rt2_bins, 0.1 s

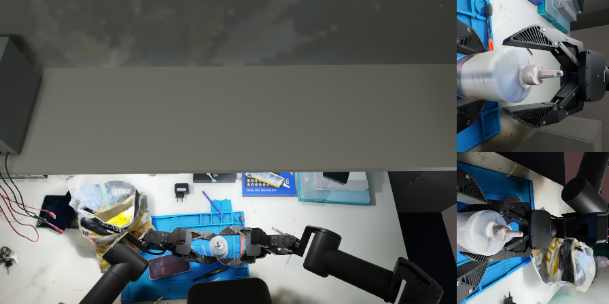R 308 27 129, 6 89 -44, 100 -7 0, 78. L 302 33 82, -6 -90 -44, -100 6 0, 56. Camera 60 -8 1296, 45 0 -89, -1 -100 -1

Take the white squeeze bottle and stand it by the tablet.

0 128 123 130 128 128 128 69 126 140 130 126 128 133 163
